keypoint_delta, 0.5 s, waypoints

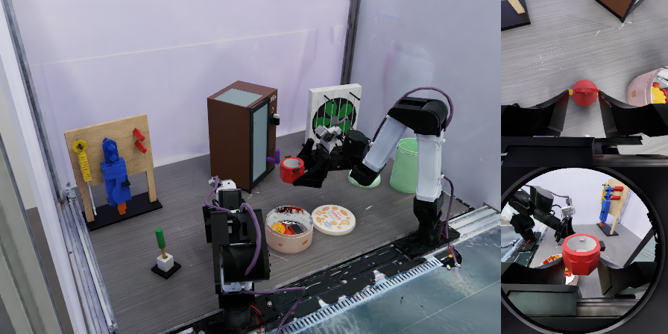R 126 690 1084, -94 -11 -33, -33 -4 94, 66. L -72 799 963, -19 49 85, 97 -2 22, 59. Camera 853, 0 52 85, 100 0 0

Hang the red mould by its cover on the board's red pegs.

R500500500487499538514502462 L500496502507498502497496503
